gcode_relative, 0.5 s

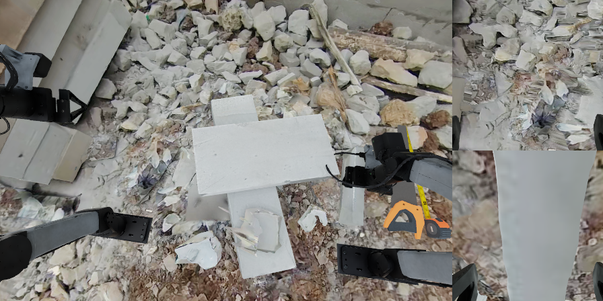R 234 -378 88, -2 0 -100, -9 -100 0, 85. L 272 450 416, 48 2 -88, 0 -100 -2, 98. Camera 61 -2 822, 32 11 -94, 13 -99 -7

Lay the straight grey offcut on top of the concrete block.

T1 G91 G1 X-0.3 Y-0.1 Z-12.0 A0.0 B0.0 C0.0 S84.2
